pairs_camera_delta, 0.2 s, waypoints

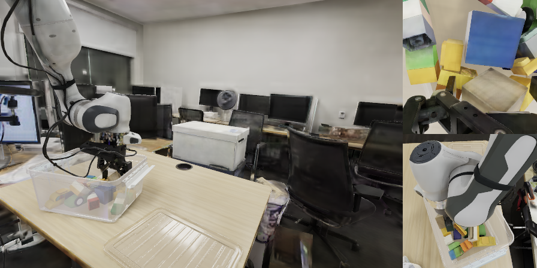R -337 190 753, -14 96 25, -94 -21 27, 86. Camera 433, 7 -97 -24

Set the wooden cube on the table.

position x=-1 y=-1 z=-2 rotation rx=+0.0 ry=+0.0 rz=+0.1 grip=-40
